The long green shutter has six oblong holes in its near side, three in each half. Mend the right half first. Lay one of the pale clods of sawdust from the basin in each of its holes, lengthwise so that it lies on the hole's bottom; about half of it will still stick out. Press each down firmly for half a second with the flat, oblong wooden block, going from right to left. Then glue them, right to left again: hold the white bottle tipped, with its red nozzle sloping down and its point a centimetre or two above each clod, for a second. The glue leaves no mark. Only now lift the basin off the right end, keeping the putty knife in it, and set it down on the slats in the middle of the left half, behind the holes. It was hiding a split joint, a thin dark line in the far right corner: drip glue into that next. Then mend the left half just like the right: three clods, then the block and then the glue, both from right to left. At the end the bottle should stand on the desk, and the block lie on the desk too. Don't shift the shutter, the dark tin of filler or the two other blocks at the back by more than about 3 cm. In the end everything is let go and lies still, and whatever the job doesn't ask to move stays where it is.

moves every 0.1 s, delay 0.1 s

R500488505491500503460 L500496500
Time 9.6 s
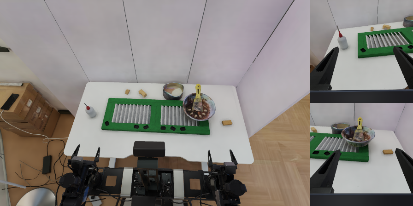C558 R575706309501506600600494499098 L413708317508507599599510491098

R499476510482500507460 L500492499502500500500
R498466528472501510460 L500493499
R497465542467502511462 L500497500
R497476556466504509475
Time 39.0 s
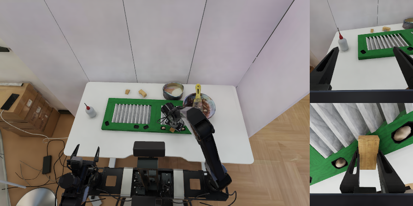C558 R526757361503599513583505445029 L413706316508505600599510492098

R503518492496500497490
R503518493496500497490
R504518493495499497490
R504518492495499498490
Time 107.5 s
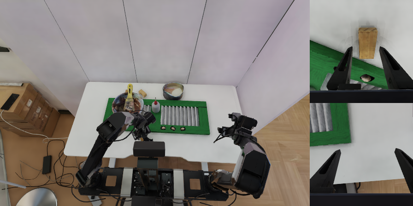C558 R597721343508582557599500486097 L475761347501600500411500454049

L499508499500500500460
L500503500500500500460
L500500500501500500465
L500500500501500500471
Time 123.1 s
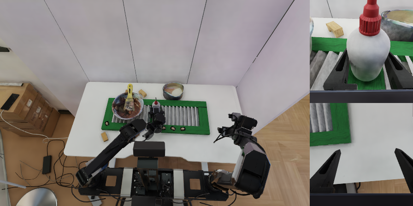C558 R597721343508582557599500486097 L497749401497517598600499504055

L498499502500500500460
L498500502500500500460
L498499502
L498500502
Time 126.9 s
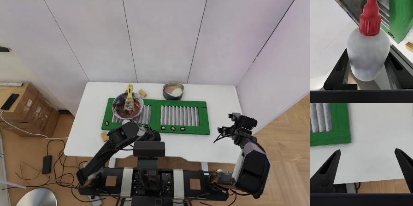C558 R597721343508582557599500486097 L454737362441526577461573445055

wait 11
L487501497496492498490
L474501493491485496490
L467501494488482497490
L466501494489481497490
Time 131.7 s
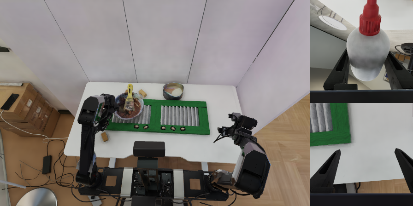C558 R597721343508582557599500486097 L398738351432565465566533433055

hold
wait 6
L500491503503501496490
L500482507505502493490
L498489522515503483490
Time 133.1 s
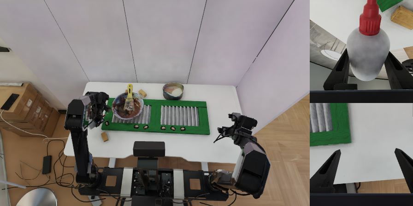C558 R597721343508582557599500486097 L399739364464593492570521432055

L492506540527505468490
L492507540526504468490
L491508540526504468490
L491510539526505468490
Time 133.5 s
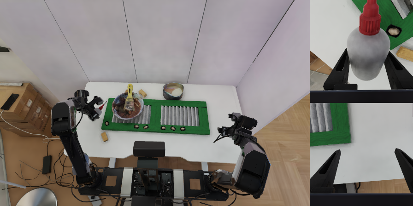C558 R597721343508582557599500486097 L399741381514594530571511431055

L491513538524505468490
L491513538524506468490
L491513539524506468490
L491512538523505470490
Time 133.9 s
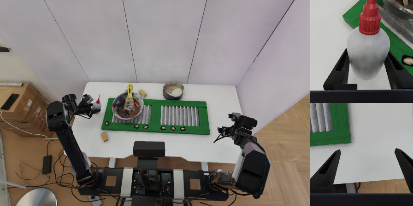C558 R597721343508582557599500486097 L398744397558560554567502426055

L492512535522506472490
L494519525516505481490
L496526516511503489490
L499522507506501495490
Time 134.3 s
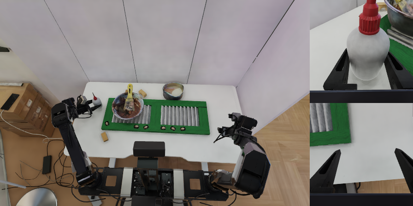C558 R597721343508582557599500486097 L396749409577522560562497421055

L500519502503500500490
L500507501
hold
hold
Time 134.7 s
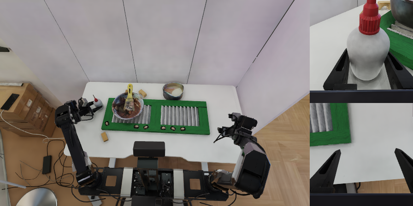C558 R597721343508582557599500486097 L396755410578518560561499421055

hold
L500500501501500500540
L500500500501500500540
L500500500500500500536
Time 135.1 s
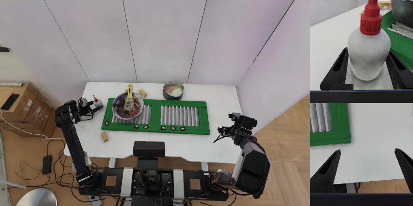C558 R597721343508582557599500486097 L396755410578517560561499421071

L500500500500501500516
L494490494
L487481489
L476465484
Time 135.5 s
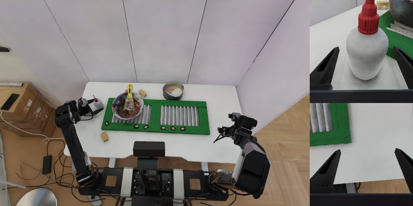C558 R597721343508582557599500486097 L395754409579517559560499420096

L470455480
L469452481
L471452483
L477461486
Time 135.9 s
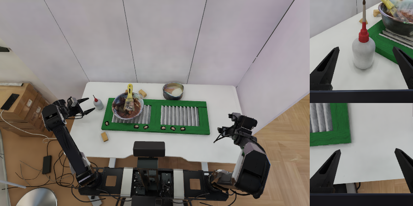C558 R597721343508582557599500486097 L386739401579518559560500420096

L480467488
L486476492
L489484495
L495494497
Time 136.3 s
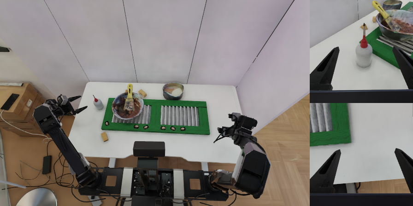C558 R597721343508582557599500486097 L379727397578517560561500420096

L497498499
hold
hold
hold
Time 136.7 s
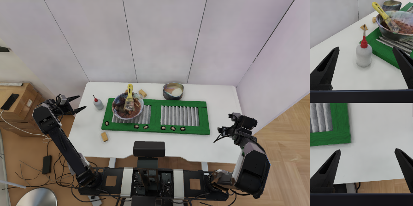C558 R597721343508582557599500486097 L378726397578517560561500421096

hold
hold
hold
hold
hold
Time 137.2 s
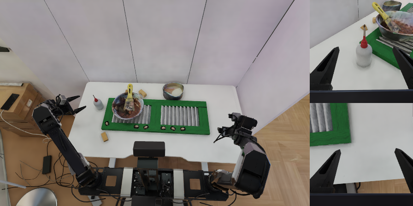C558 R597721343508582557599500486097 L378726397578517560561500421096

hold
hold
hold
hold
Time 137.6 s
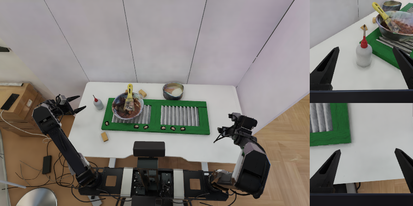C558 R597721343508582557599500486097 L378726397578517560561500421096

hold
hold
hold
hold
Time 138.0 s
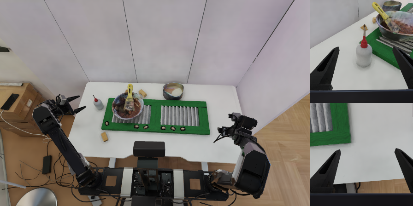C558 R597721343508582557599500486097 L378726397578517560561500421096

done
